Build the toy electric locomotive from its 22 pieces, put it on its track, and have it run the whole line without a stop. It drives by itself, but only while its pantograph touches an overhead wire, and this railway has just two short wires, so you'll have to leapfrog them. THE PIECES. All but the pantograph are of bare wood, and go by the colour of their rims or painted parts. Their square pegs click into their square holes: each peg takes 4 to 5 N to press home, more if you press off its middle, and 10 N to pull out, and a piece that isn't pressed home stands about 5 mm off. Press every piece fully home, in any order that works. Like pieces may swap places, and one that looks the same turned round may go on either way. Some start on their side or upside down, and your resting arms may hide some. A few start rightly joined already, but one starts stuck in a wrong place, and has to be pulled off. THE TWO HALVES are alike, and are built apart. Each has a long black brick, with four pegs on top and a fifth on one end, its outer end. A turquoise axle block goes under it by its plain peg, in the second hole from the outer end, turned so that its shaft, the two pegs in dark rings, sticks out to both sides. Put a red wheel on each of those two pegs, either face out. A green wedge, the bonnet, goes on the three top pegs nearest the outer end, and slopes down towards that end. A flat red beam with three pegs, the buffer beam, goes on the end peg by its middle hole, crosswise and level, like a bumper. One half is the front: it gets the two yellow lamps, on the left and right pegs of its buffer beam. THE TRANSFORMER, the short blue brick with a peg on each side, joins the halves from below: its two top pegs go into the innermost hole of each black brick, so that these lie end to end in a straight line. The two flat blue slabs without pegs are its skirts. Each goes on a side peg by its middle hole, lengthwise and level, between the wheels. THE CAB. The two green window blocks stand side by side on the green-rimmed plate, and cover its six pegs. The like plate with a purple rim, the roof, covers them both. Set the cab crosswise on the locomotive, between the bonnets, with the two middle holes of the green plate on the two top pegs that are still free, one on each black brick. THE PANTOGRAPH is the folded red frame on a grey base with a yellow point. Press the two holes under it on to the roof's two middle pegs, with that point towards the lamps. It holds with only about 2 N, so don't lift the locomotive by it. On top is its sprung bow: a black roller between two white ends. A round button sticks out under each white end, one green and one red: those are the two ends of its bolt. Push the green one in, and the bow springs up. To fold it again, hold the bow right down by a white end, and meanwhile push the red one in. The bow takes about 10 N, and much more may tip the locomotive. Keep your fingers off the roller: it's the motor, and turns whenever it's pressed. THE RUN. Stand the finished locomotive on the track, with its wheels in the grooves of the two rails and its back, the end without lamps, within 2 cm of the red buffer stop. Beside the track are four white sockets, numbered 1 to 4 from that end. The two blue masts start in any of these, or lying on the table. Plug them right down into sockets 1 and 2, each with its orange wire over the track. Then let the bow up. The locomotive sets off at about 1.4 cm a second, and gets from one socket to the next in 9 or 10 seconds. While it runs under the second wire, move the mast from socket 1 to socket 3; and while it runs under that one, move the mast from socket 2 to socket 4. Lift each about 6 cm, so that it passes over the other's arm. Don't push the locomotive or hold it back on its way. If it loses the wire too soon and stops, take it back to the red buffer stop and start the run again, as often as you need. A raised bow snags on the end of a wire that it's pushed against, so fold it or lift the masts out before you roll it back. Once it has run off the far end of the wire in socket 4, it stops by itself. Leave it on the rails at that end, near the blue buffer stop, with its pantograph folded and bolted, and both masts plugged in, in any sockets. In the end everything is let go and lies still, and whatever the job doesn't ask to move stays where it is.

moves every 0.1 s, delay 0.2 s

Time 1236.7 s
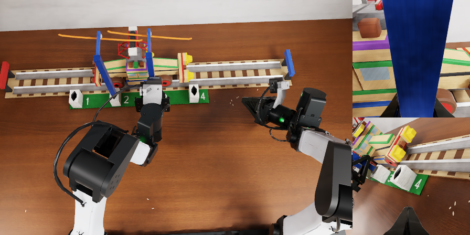C569 R550700346425532558563562547000 L482703363500517599600503500030

L499506484497499501500
L499503472498499501500
L493500461
L491494457
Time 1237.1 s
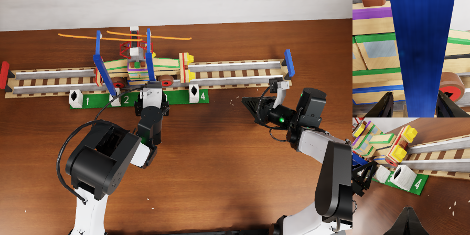C569 R550700346425532558563562547000 L481707361499520598600504500040

L491495466
L480500479497499500500
L470504489496499500500
L463504493496500500500
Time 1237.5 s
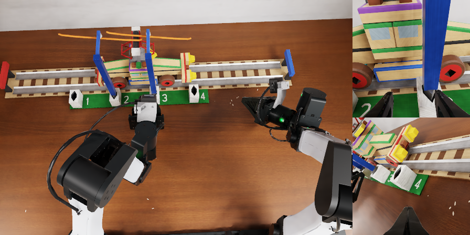C569 R550700346425532558563562547000 L478705350498520598600505501040

L462504492497501499500
L465504488497503499500
L470505487496504499500
L472507495496505499500
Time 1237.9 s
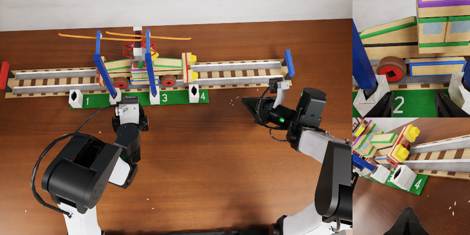C569 R550700346425532558563562547000 L463705348493521597600504506040

L472509504496505499500
L482510505497505499500
L496512517497505500500
L506514530497506500500
